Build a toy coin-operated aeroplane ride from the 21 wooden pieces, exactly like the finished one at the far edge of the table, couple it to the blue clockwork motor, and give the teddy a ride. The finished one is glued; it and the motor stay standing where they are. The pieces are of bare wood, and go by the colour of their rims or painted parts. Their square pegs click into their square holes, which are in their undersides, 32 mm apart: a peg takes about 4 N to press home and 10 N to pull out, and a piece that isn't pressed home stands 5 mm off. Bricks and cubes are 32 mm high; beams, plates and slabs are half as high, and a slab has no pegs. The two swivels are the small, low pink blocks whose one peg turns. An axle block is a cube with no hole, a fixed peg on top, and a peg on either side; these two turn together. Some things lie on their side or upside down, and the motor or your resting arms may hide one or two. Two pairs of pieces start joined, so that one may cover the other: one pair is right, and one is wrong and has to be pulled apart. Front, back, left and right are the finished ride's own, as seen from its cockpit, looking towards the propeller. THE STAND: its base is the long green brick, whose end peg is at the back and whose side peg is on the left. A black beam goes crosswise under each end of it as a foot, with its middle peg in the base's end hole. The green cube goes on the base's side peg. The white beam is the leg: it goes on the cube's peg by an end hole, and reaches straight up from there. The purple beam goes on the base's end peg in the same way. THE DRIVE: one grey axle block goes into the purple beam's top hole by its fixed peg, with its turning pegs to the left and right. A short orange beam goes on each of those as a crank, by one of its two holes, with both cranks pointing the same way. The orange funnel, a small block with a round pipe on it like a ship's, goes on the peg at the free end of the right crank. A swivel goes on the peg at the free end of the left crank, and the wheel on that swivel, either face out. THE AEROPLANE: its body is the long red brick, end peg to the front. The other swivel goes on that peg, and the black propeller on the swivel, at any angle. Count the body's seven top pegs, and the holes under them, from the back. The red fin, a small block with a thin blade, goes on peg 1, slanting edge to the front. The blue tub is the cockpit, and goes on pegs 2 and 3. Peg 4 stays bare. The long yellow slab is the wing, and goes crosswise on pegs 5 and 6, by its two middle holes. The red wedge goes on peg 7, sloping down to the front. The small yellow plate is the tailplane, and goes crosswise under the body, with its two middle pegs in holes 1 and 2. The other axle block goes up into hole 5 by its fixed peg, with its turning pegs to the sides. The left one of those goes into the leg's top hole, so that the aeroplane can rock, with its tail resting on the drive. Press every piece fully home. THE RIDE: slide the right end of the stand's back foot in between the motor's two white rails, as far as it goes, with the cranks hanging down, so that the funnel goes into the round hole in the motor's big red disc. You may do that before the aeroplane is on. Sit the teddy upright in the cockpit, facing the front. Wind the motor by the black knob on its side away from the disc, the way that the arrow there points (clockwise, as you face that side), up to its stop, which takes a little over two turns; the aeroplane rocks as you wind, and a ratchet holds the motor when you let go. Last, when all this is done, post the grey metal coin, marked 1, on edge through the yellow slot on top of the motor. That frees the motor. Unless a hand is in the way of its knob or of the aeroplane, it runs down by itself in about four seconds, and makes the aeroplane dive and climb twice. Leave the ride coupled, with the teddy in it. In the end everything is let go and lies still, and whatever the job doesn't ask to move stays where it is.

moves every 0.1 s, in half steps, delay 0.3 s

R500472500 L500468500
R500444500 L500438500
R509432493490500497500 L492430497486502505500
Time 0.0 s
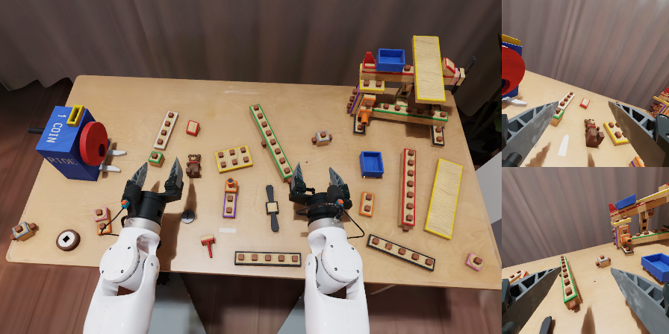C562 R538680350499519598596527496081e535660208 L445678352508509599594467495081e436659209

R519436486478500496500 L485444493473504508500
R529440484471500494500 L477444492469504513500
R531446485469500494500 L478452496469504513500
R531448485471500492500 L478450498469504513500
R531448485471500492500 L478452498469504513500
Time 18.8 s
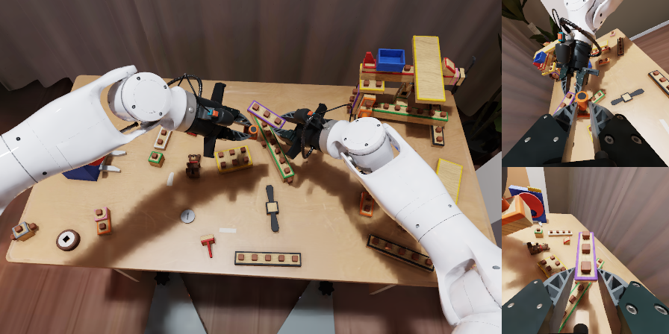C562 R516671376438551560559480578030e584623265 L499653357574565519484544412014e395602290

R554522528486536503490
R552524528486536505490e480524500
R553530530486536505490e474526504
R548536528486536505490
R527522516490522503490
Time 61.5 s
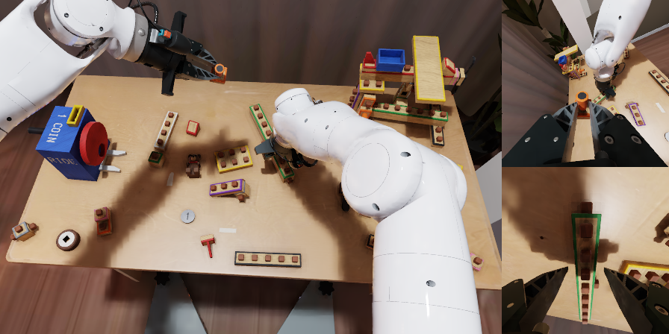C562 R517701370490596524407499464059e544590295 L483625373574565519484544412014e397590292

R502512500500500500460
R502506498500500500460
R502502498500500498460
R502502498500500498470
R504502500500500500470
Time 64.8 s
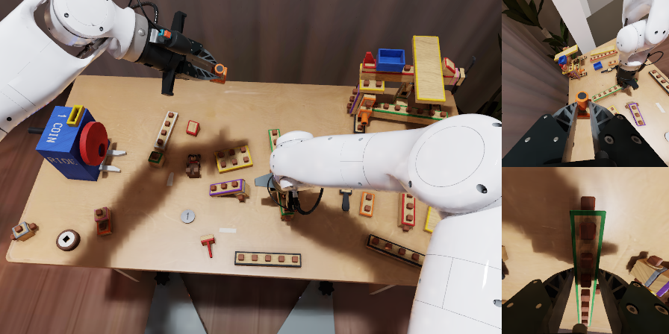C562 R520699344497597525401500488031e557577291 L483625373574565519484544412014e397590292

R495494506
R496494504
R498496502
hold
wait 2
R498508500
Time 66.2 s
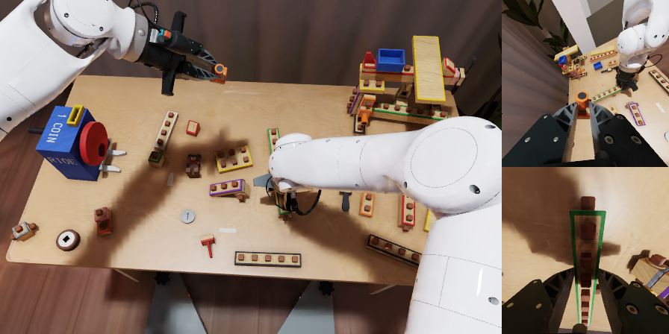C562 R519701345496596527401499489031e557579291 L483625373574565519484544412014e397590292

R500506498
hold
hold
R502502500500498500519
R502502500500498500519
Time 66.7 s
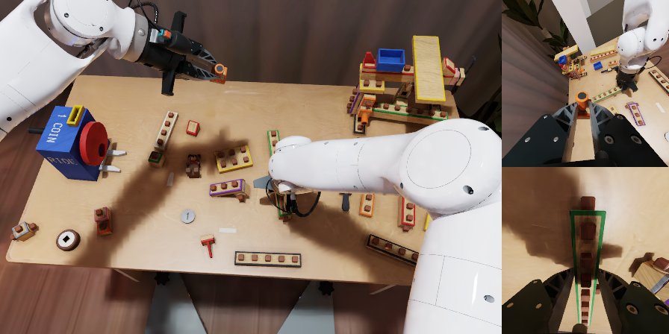C562 R519703345496596526401499489031e557580292 L483625373574565519484544412014e397590292

R502502500500500500516
hold
hold
hold
hold
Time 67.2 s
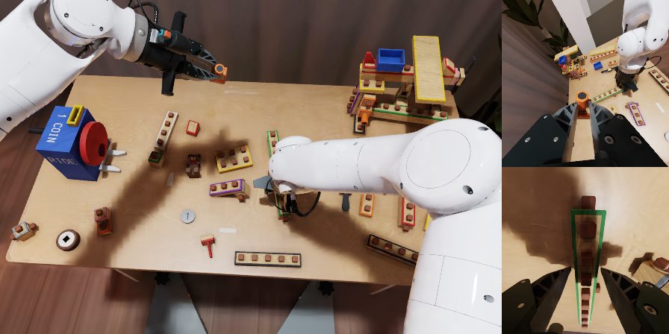C562 R519703345496596527401499488048e557579292 L483625373574565519484544412014e397590292

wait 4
R501476492
R501450486
R502440474492500499511
R503442462486500499511
R501464462482502497506
R501482468482502497500
R500492474486500497500
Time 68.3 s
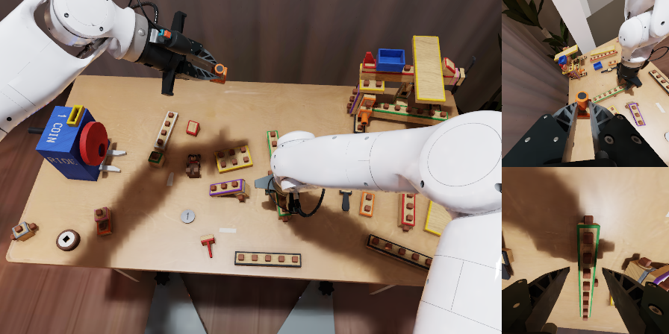C562 R519695340496597522401499489056e559574290 L483625373574565519484544412014e397590292

R500494480488500499500
R497496488492500499500
R497496492494500499500
R497496486494500499500
R499496486494500499500
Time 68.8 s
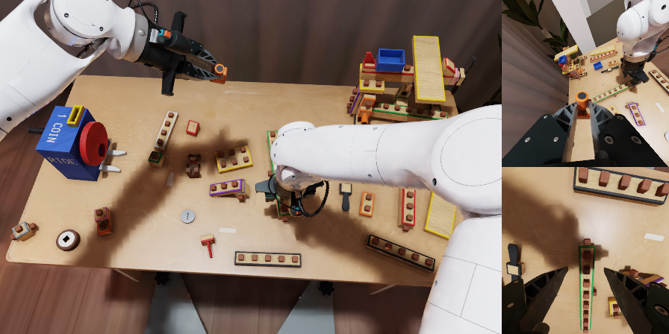C562 R520692332498600508400499490059e559570289 L483625373574565519484544412014e397590292

R499496484492500499500
R499496486492500499500e504506500
R500498494e504506500
R498500496
hold
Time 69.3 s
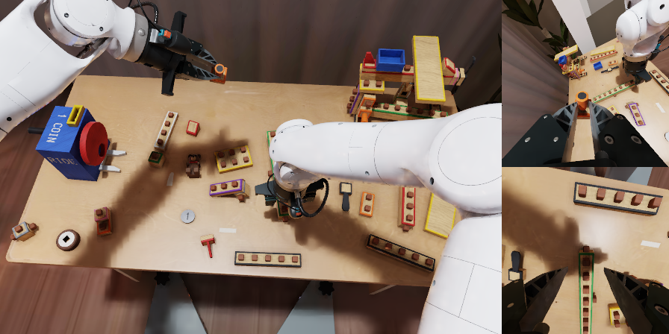C562 R520692329500600502400500490059e559570289 L483625373574565519484544412014e397590292

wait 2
R498518498498500500500
R498534498
R498538498
R500532498
R500526498498500500500
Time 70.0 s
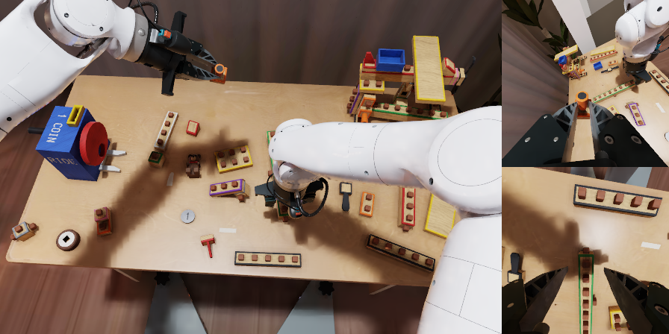C562 R520693328500600500400500490059e559572289 L483625373574565519484544412014e397590292

R500522498
R498518498
R498512498
R500512500
R500514502
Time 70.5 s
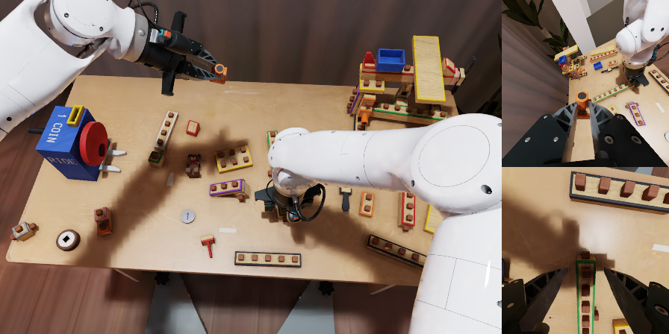C562 R520700328499600499400499491059e558577291 L483625373574565519484544412014e397590292

R500516500
R498510500500498500460
R498504500500498500460
R498500500500500500460
R500500500500500500470
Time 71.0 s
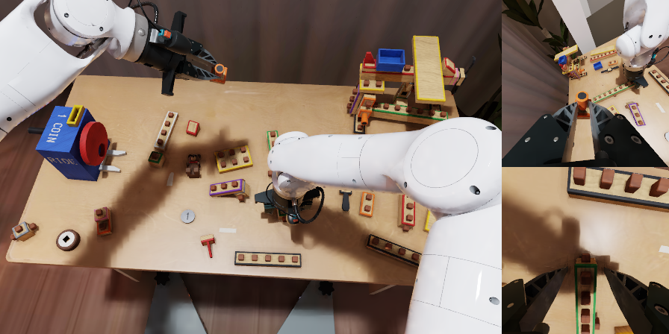C562 R520703328499600499400499490046e557579292 L483625373574565519484544412014e397590292

R500500500500500500470
R500500500500500500470
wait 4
R498476498
R498450496
R486450475502504500490
R476466454502508500490
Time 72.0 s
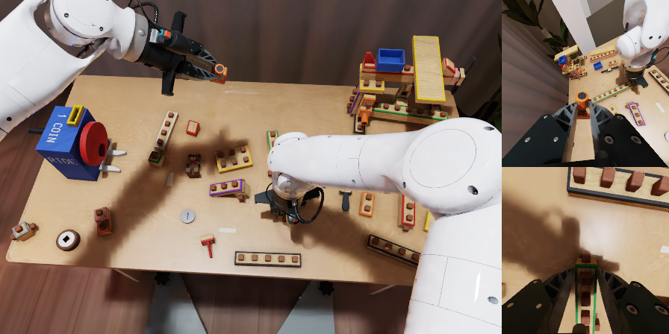C562 R520702327500600499400499490031e557578291 L483625373574565519484544412014e397590292

R476480450
R478484452500506500490
R478486452500510500490
R476488450500506502490e514496495
R481490461500504502490e514500495
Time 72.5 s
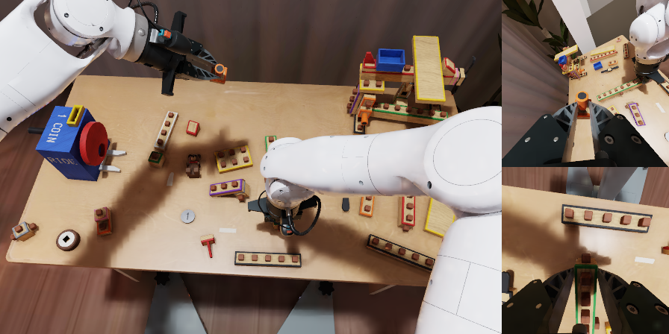C562 R516695318500600499400500495031e559572289 L483625373574565519484544412014e397590292

R488494477
R490496481500504500490
R491494483
R490494481
R493494487500502500490
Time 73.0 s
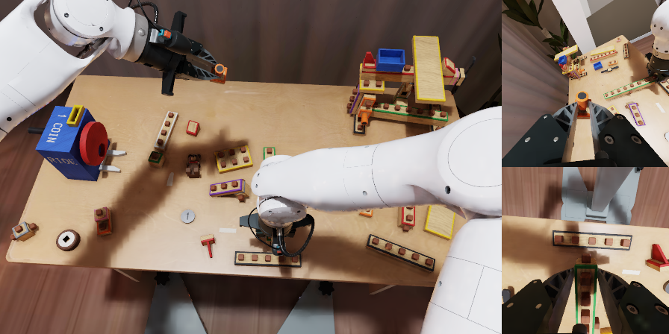C562 R512693309499600499400499500031e561570288 L483625373574565519484544412014e397590292

R493494487
R493494489
R493496489502502500490
R493496489
R495496492
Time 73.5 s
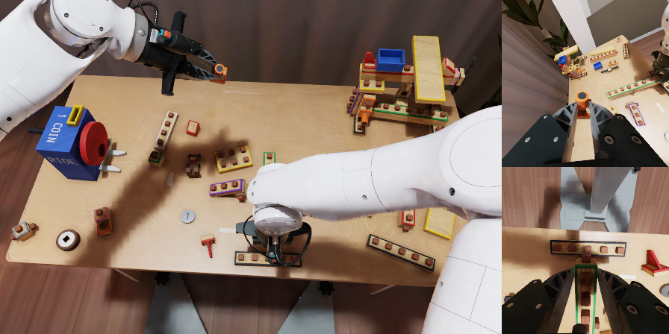C562 R510693304499600498400499502031e560570288 L483625373574565519484544412014e397590292

R496496500
R498498504
hold
hold
hold
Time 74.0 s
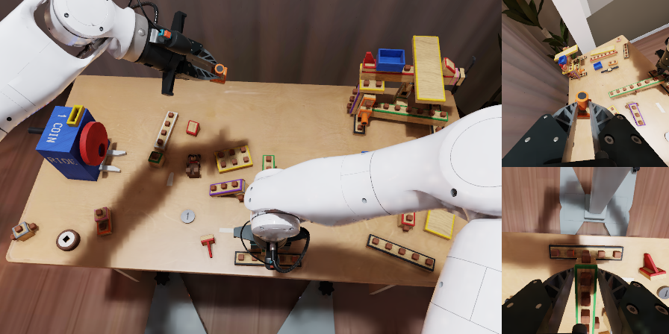C562 R509692303499600499400499502031e560569288 L483625373574565519484544412014e397590292

hold
R499500492
R499504482502502500490
R500504478
R502504480502500500490
R503504486
R501508488
R500514494
R499516492
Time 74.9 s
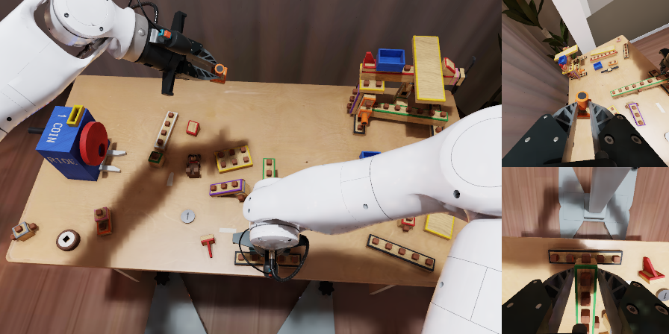C562 R509693299500600501400500503031e560570288 L483625373574565519484544412014e397590292

R500510494
R500504498
hold
hold
hold
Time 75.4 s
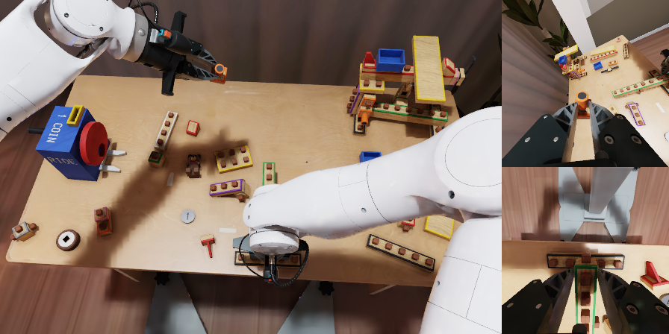C562 R509695298500600501400500504031e560571289 L483625373574565519484544412014e397590292

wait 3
R502502498502502500490
R502506498
R502506496
R500504498
R500504500
R500506500
R500508500
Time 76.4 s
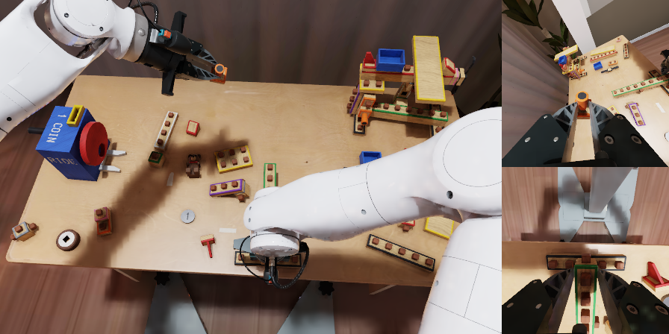C562 R509696298500600502400500504031e560572289 L483625373574565519484544412014e397590292

R500508500
R500508500
hold
hold
hold
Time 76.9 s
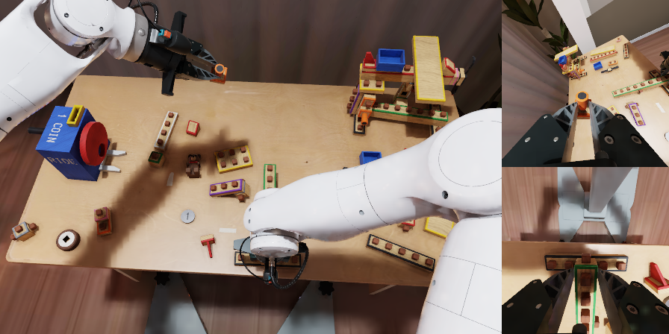C562 R509697298500600502400500504031e560572289 L483625373574565519484544412014e397590292

hold
hold
hold
hold
hold
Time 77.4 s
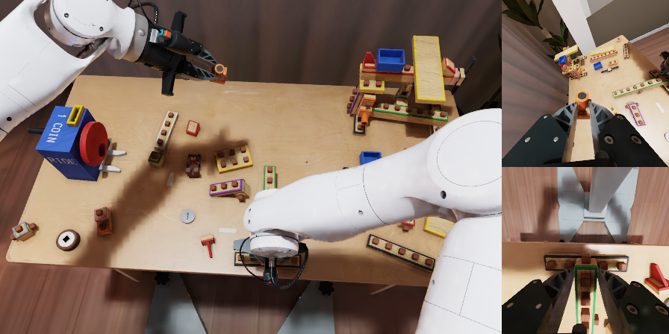C562 R509698298500600502400500504031e560573289 L483625373574565519484544412014e397590292

hold
hold
hold
hold
R500502498504500500490
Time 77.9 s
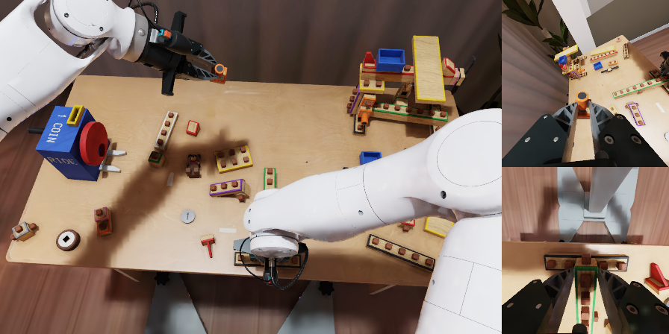C562 R509698298500600502400500504031e559573289 L483625373574565519484544412014e397590292

R500506498506500500490
R500510494
R500510498
R500512498
R500514498
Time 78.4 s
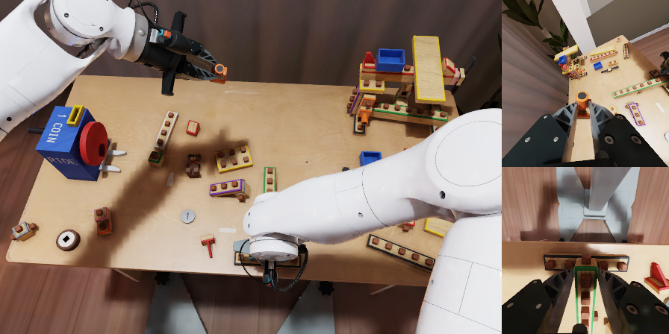C562 R509698298500600504400500504031e559573290 L483625373574565519484544412014e397590292

R502510498
R502508498
R502502498
R502500498
R502492498
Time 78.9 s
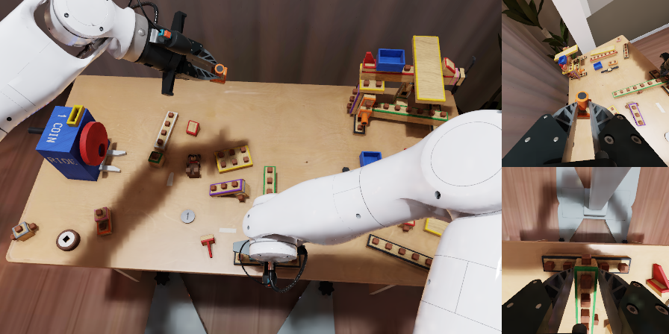C562 R509699298500600504400500504031e559574290 L483625373574565519484544412014e397590292

R502486498
R502490498
R500494500
hold
hold
hold
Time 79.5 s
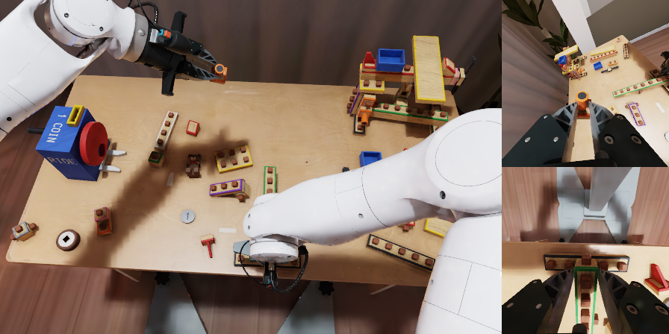C562 R509698297500600504400500504031e559573290 L483625373574565519484544412014e397590292

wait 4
R500504500506500501490
R500508498510500501490
R500510494
R500512494
R500512498
R500512500
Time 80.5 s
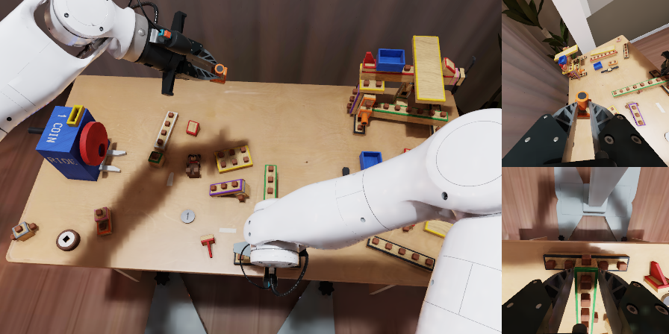C562 R509698298499600509400499505031e559573290 L483625373574565519484544412014e397590292

R500512500
R500516500
R500512498
R502508496
R502506496502500500490
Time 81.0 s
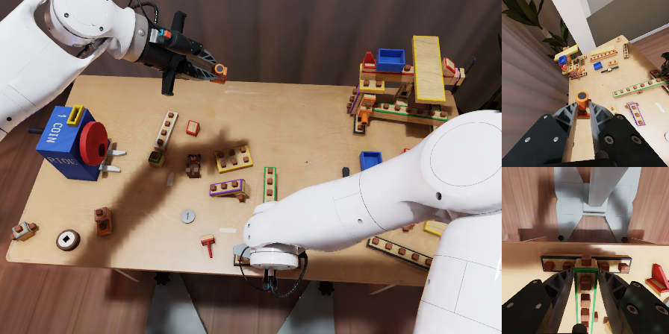C562 R509700298499600509400499504031e559574290 L483625373574565519484544412014e397590292

R502506496506500500490
R502506496496500500490
R502506496486498499490
R502502498494500500490
R502500498504500500490
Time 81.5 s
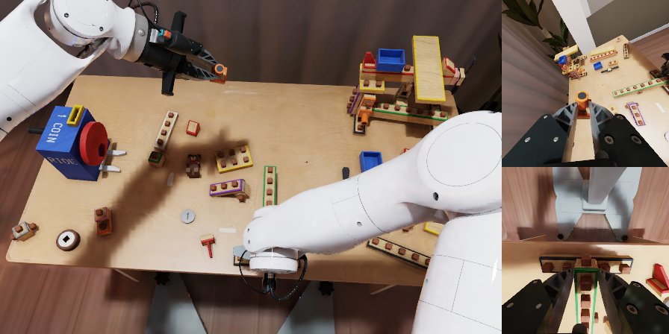C562 R509701298499599510400499504031e558575290 L483625373574565519484544412014e397590292

R502498496
R502496496
R500490500
R500486502
R500490502
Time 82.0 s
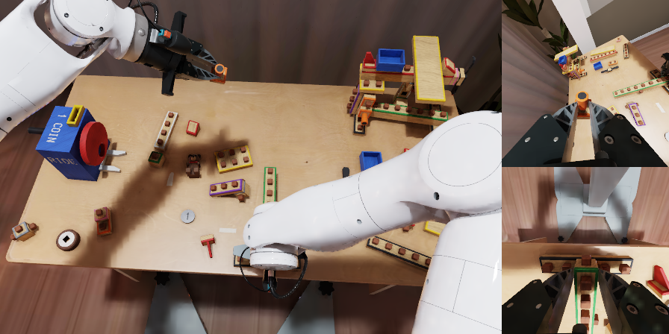C562 R509700297499600508400499504031e559574290 L483625373574565519484544412014e397590292

R500496500
hold
hold
hold
hold
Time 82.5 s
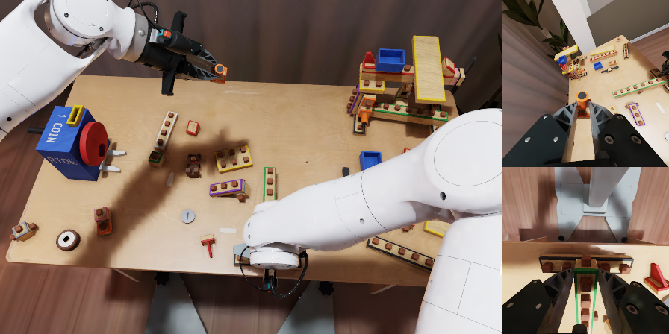C562 R509698297500600509400499504031e559573290 L483625373574565519484544412014e397590292

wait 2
R500506500
R500512500
R500512500
R500508500500500500514
R500504500500500500510
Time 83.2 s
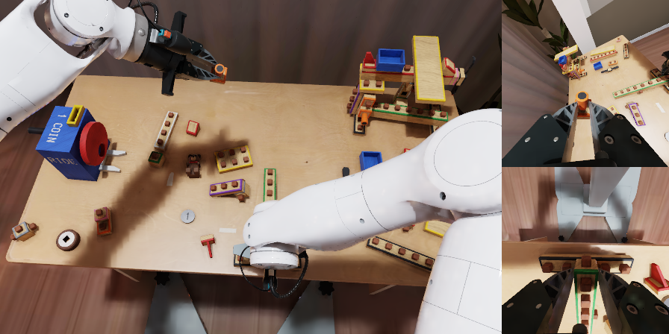C562 R509699297500600509400499504031e559573290 L483625373574565519484544412014e397590292

R500502500500500500508
hold
hold
hold
hold
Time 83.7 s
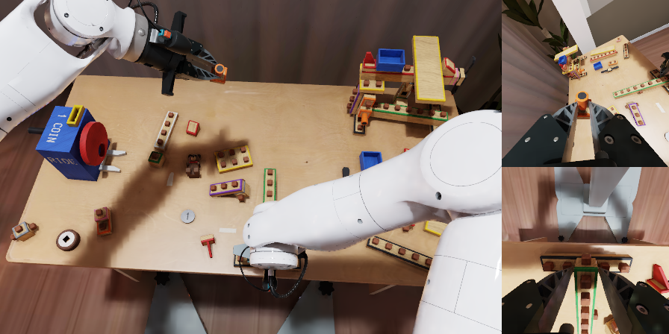C562 R509700297500600509400499504040e559573290 L483625373574565519484544412014e397590292

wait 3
R500472496
R501442494
R516440499497510506519
R531454506495522510519
R545478508493532515511
R549496506491534517500
R554504504489536517500
R553504508489536517500
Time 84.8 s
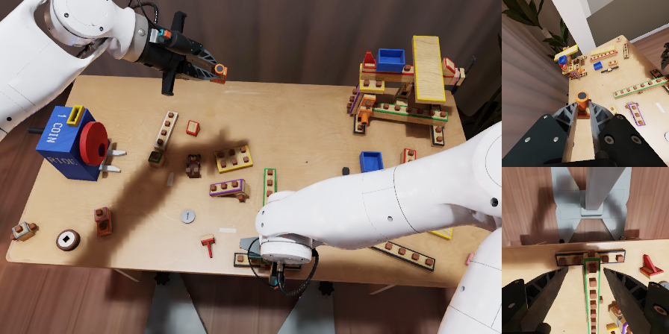C562 R513690297495600506401495514058e568568284 L483625373574565519484544412014e397590292

R555504510489538517500
R555504508489538517500e567524442
R553504508489536517500e563526439
R553504508489536517500
R553506506489538517500
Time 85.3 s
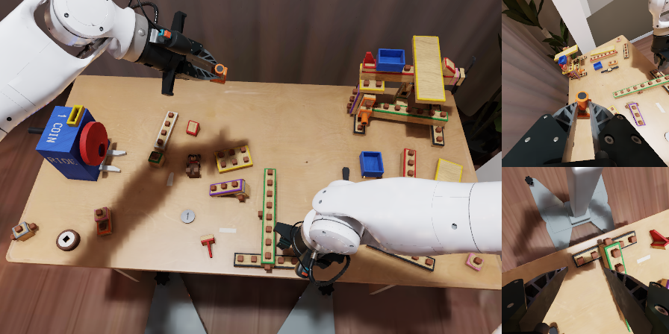C562 R525691298481598500412483544059e585570272 L483625373574565519484544412014e397590292

R553504508489538517500
R553504508489536517500
R553504510491536515500
R553504510491536515500
R553504508489536517500
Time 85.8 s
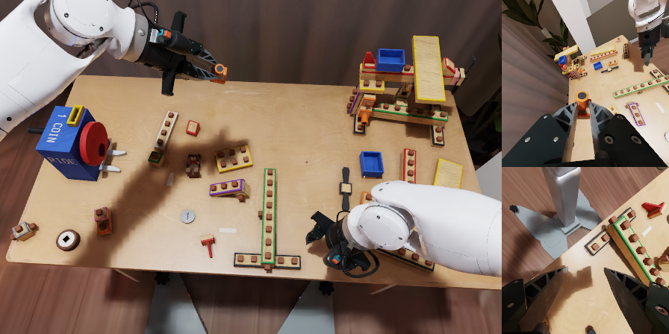C562 R538692299466594498433478571059e597576258 L483625373574565519484544412014e397590292

R555506508489536517500
R555506506489536517500e520530454
R552508504489536515500e516528456
R553506506489536517500
R553506506489534517500
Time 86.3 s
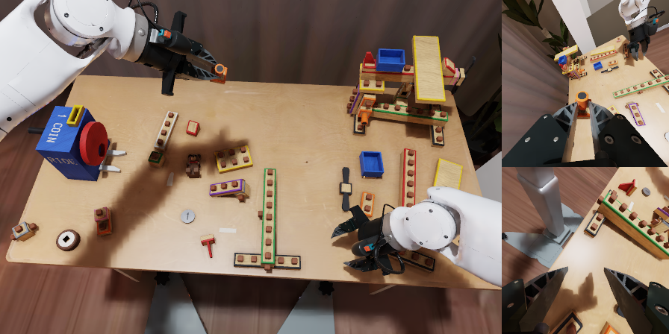C562 R551693301453588502461477589059e603581248 L483625373574565519484544412014e397590292

R555508506491534515500
R552508504489534515500
R554508502489536517500
R554508504489534515500
R552508502489532515500
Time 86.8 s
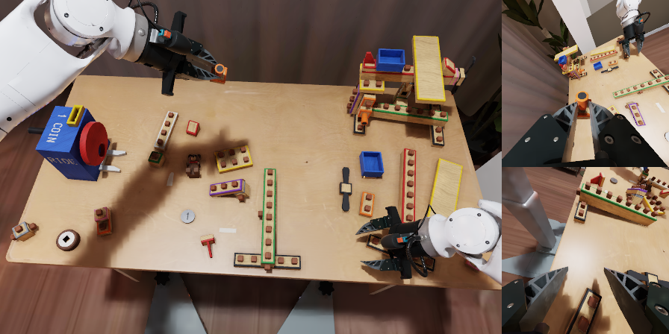C562 R563695303442581511494482598059e605586241 L483625373574565519484544412014e397590292

R532506501493520509500
R528506500495516506500
R524502502495518508500
R526504500495516508500
R520502500495512506500
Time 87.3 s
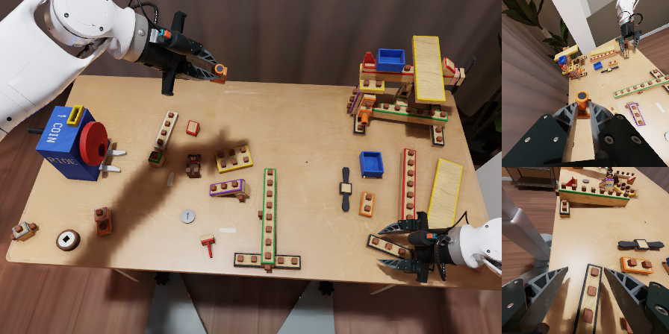C562 R574696304437575520521491597059e606589239 L483625373574565519484544412014e397590292

R514502501496508502500
R510500503498506504500e501508492
R510500501499508506500
R516502499496512504500
R516502499496510504500
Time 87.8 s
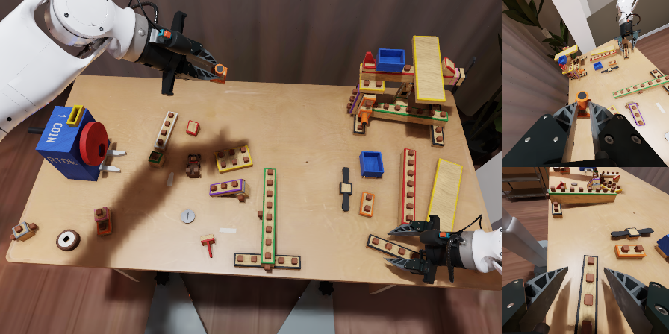C562 R579696305435572525532497595059e606590240 L483625373574565519484544412014e397590292

R512500503498508504500
R504500500
hold
hold
hold
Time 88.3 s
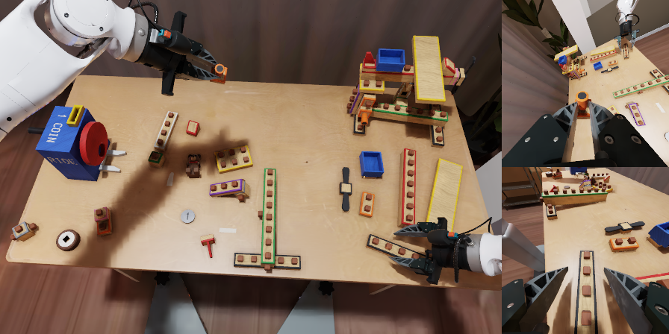C562 R583697305435571528540500592059e606592239 L483625373574565519484544412014e397590292

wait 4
R487512507
R477522514
R473524512
R479522508
R483518507
R484514505
R488512505
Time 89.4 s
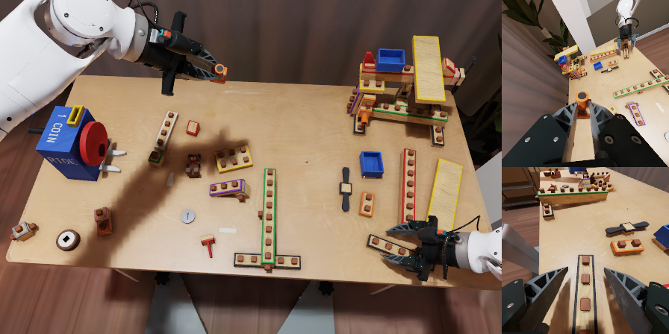C562 R578700307435571528540500592059e605592243 L483625373574565519484544412014e397590292

R490510505
R490510505
R490510505
R490510505
R494508502
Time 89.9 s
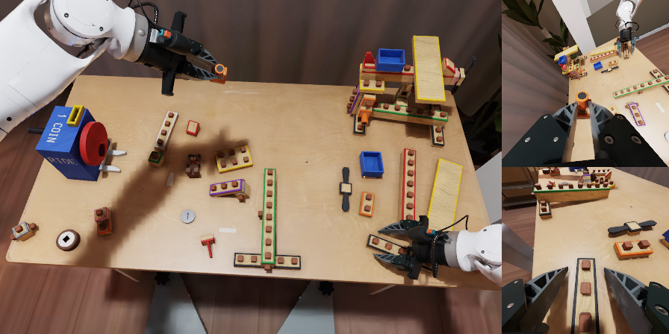C562 R575703308435571528540500592059e604594246 L483625373574565519484544412014e397590292

R498504502502498502460
R500502502502500502460
R500502500500500500460
R500500500500500500470
R500500500500500500470
